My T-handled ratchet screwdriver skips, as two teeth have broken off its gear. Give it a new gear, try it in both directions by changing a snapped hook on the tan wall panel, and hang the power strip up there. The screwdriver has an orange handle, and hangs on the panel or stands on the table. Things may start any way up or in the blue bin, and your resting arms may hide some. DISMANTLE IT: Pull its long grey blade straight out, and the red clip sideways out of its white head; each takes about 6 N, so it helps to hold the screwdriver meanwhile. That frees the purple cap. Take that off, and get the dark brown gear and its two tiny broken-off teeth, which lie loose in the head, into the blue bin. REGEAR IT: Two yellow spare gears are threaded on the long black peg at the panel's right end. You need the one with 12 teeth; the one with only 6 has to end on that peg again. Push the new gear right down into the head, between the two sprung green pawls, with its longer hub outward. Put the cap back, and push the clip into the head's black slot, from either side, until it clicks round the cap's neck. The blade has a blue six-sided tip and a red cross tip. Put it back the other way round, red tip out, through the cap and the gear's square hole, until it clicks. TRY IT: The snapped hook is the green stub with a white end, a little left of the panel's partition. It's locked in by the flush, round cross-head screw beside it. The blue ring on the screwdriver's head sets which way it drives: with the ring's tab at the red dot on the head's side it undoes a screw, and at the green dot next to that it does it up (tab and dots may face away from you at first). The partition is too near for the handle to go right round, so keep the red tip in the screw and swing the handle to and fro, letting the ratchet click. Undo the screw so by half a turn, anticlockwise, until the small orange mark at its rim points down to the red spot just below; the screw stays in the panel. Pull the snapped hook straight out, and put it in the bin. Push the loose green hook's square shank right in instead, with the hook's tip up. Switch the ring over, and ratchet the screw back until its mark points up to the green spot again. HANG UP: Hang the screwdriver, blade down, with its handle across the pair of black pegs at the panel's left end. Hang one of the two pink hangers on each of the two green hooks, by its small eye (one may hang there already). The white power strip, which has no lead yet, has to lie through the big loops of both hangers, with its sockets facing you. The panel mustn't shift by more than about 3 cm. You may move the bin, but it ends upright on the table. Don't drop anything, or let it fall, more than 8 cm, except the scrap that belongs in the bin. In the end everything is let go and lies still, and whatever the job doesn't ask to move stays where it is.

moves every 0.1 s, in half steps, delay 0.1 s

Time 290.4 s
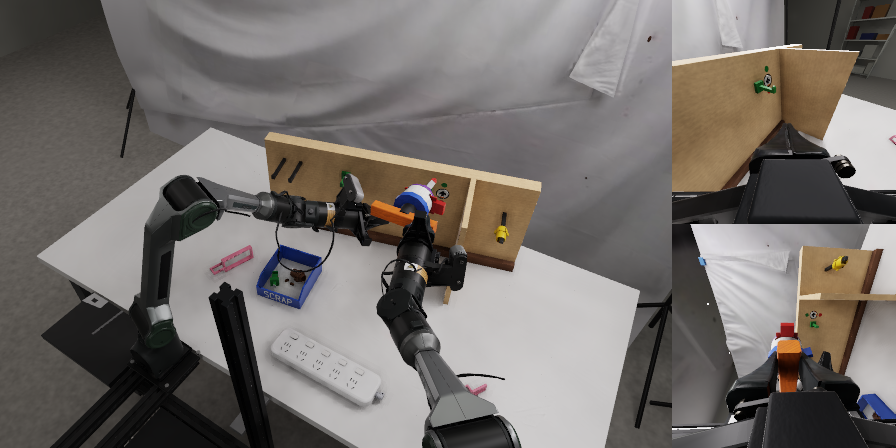C544 R540668426529511595510599486026 L531703469593531522522501403000

R524554519463504422490 L479452558503484490500
R524552519463504422490 L480454556502484489500
R525552517463504422490 L480454556502484489500
R526554515463504422490 L482460545502486492500
R526554515463502422490 L489470526503492495500
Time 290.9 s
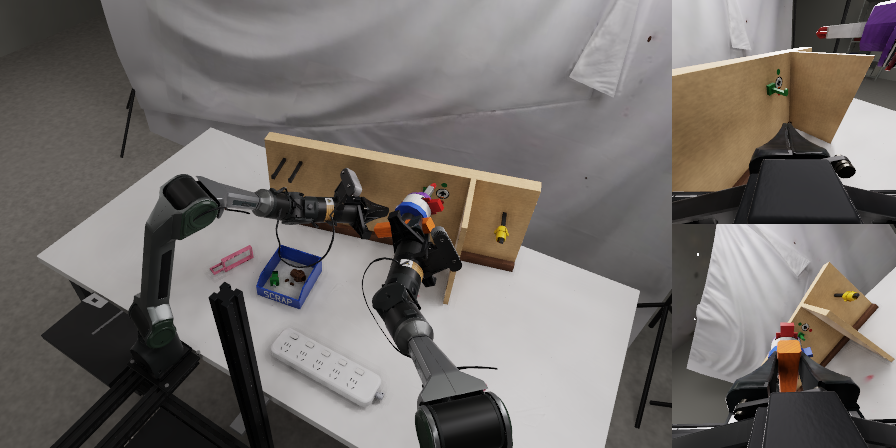C544 R541674431531514594555578470026 L529700475592528527528501404000

R526554515463502422490 L496482511
R526554515461502421490 L499492502
R525554513461500421490
R526554511461500421490
R526554511462500424490
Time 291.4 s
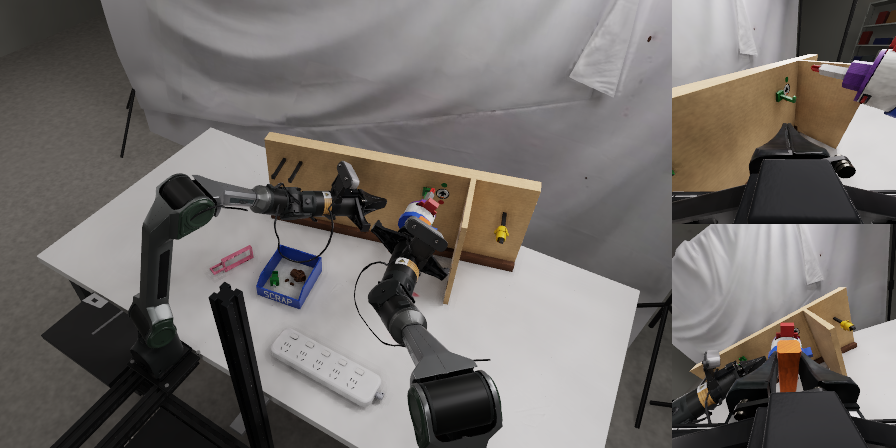C544 R541680435533518593586534463026 L529698476592527529529502404000

R526554511463500422490
R526554511461500421490
R527554509460498422490
R529554510462498424490
R530554513463498426490
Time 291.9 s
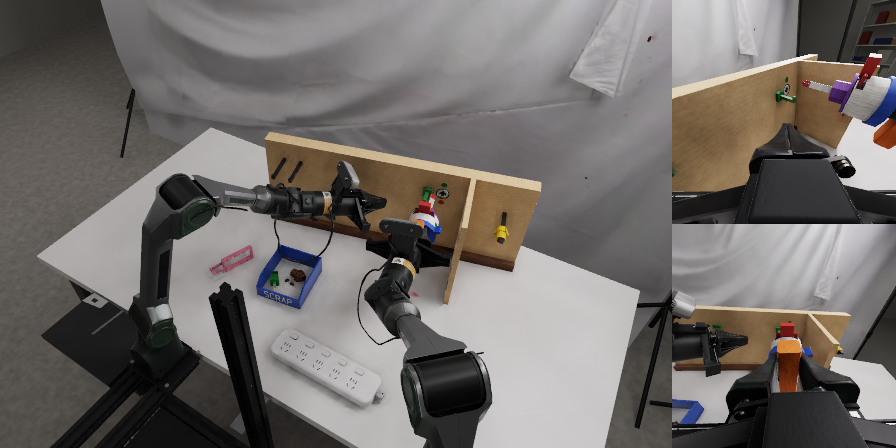C544 R542686439536520591593482468026 L529698476592527529529502404000

R535544528469500442490
R542536539478504459490
R543528533485506475490
R538528523488506486490
R531530507489506491490
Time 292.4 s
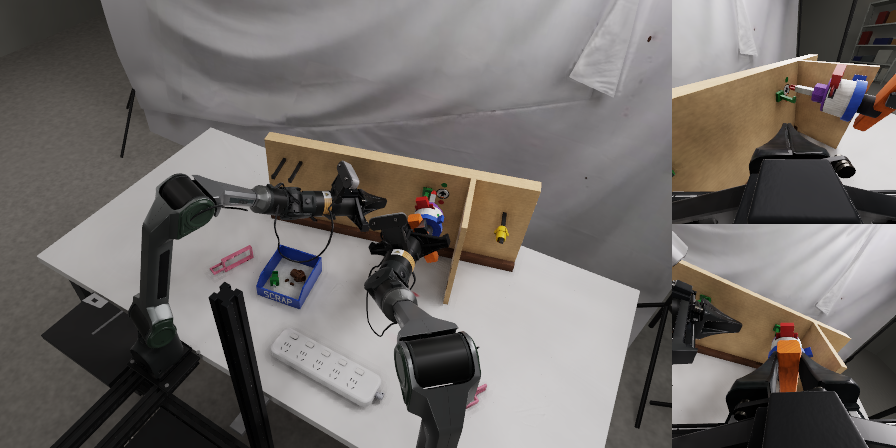C544 R544688447537520590587457474026 L529698476592527529529502404000

R527532498489506491490
R526532492491508492490
R527532490491508492490
R527530490491508492490
R527530490491508492490
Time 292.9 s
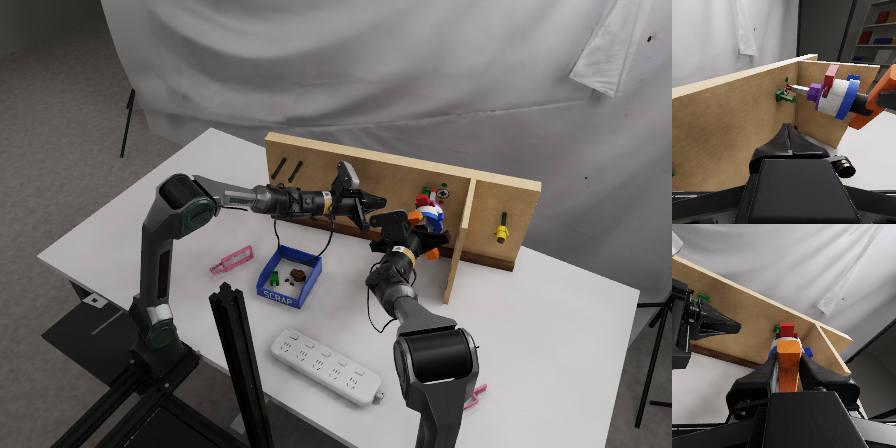C544 R544689448537521590586456475026 L529698476592527529529502404000

R525526489492506493490
R521522489495506497490
R511514493
R504506498
hold
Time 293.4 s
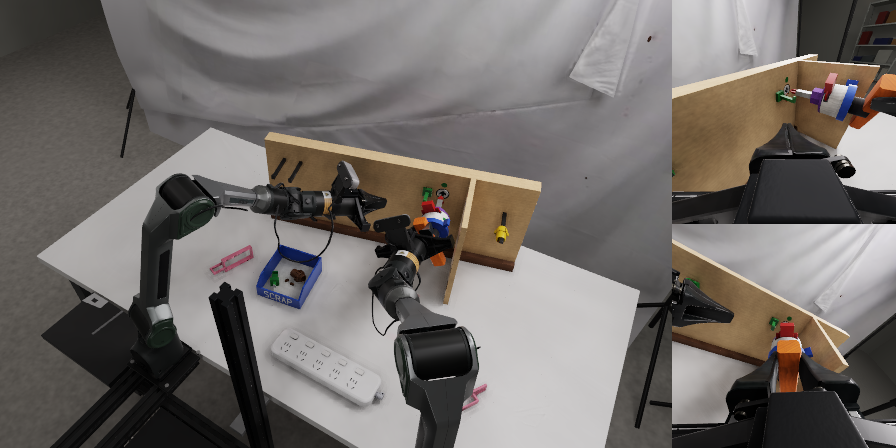C544 R547692447541522589584453473026 L529698476592527529529502404000

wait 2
R501502503
R501502505
R505502508498500499490
R505500510
R502496508
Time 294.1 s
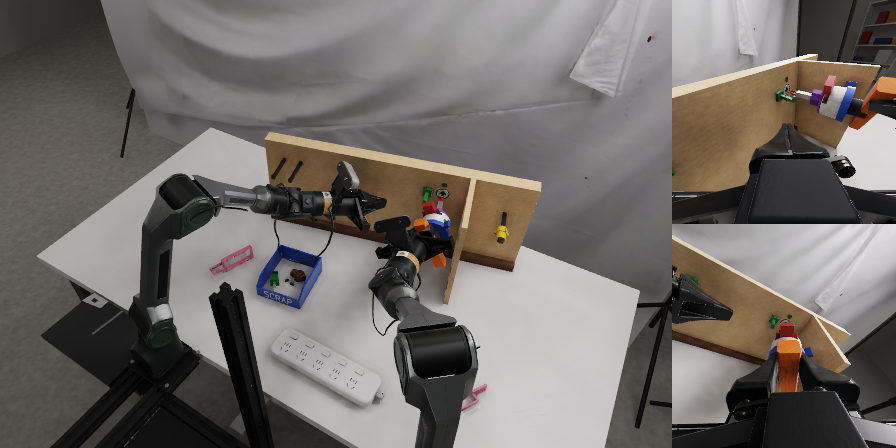C544 R548694447541523588584452474026 L529698476592527529529502404000

R499494509
R498492508
R499492506
R497492505
R497492505
R497492505
R498496503
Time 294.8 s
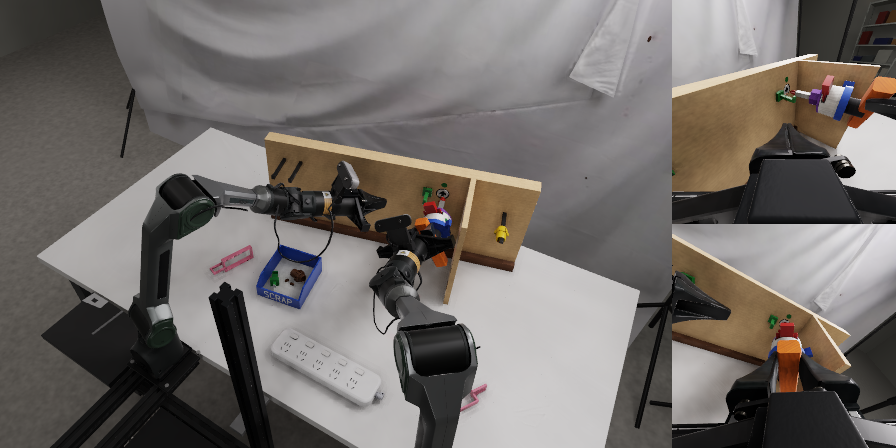C544 R548693448541523588583452473026 L529698476592527529529502404000

hold
hold
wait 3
R501498505
R503496511
R503496514
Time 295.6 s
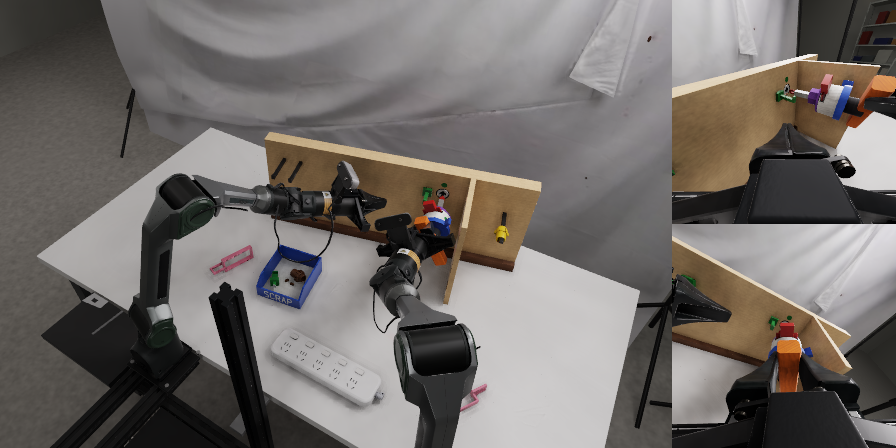C544 R548693449541523588584452474026 L529698476592527529529502404000

R504498516
R504502512
R504504512
R504502512
R504502512
